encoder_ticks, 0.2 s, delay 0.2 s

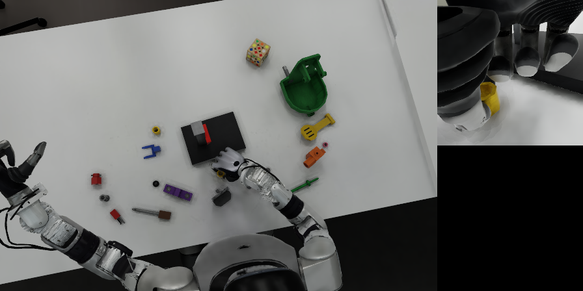R joints -11 -21 34 -14 -60 1 47, 255 10 13, -16 20 -97, -78 -63 0, 21, tips -7 -81 132, -9 -116 132, 2 -77 89, 16 -82 84, 33 -86 75. L joints -22 50 38 13 -11 10 -15, 340 383 362, 80 -58 15, 45 75 48, 88, tips -15 47 136, -17 152 126, 3 80 84, 18 83 80, 32 84 73. Camera 136 38 864, 24 -4 -97, -17 -99 0
1918,1804,2436,1890,1369,2061,2580,21,-7,-81,132,-9,-116,132,2,-77,89,16,-82,84,33,-86,75,1800,2621,2486,2195,1928,2166,1874,88,-15,47,136,-17,152,126,3,80,84,18,83,80,32,84,73

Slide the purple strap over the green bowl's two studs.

1888,1800,2400,1821,1399,2084,2680,31,-8,-80,132,-10,-118,132,2,-77,89,16,-82,84,33,-86,75,1800,2621,2486,2195,1928,2166,1874,88,-15,47,136,-17,152,126,3,80,84,18,83,80,32,84,73
